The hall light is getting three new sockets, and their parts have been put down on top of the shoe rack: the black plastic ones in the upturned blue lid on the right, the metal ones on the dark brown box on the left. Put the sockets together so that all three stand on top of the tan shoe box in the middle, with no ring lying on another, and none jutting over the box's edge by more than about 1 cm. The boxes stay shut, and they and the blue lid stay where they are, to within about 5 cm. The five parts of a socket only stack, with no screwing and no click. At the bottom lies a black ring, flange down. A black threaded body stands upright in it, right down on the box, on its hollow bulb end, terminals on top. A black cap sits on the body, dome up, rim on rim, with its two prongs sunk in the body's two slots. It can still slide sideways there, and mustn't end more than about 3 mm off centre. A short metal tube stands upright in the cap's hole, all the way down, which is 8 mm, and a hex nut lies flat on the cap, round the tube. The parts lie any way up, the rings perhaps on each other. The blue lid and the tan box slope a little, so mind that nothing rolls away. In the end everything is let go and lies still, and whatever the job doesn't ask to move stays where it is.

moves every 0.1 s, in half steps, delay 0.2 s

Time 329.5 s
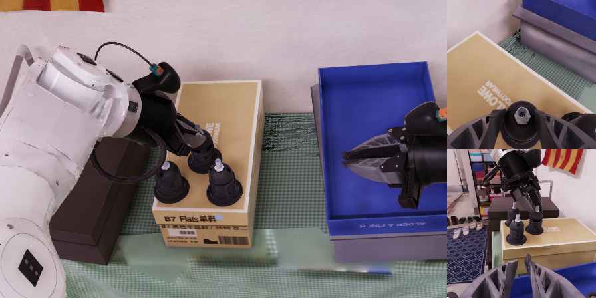C551 R513682392410534527529500596015e597646301 L464696420552579532557496418034e428628323

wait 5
L500502500
L500506500
L500506500
L500506500
hold
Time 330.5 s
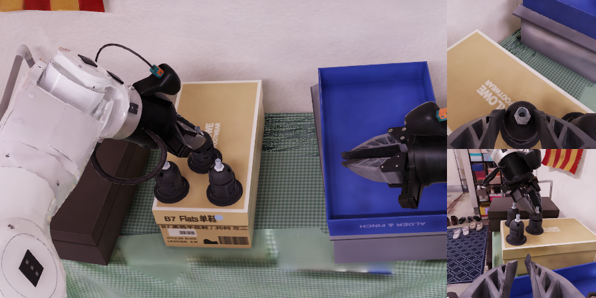C551 R513682392410534527529500596015e597646301 L463697420552579532557496418034e428628323

hold
hold
hold
L500500500500500500519
L500500500500500500519
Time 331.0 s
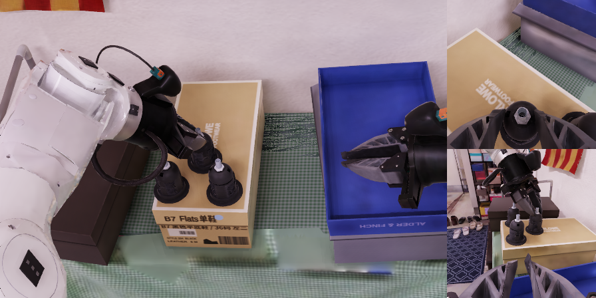C551 R513682392410534527529500596015e597646301 L463697420552579532557496418034e428628323

L500500500500500500513
hold
hold
hold
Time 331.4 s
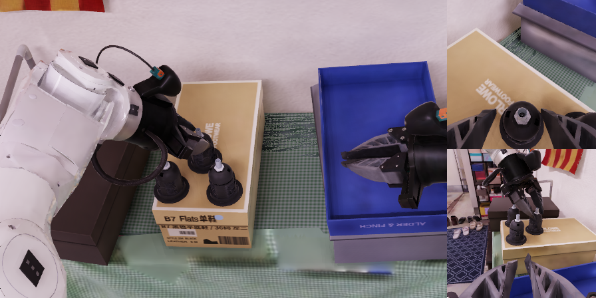C551 R513682392410534527529500596015e597646301 L463697420552579532557496418051e428628323

hold
L496492496
L491482493
L485466488502496500500
L480456484
L485454473506486499494
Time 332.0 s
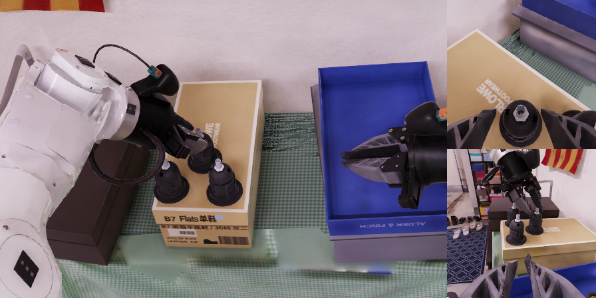C551 R513682392410534527529500596015e597646301 L462695419552579533558496419051e425625320

L493458467508478497494
L505462453510474495500
L505466453512468495500
L510474445512470495500
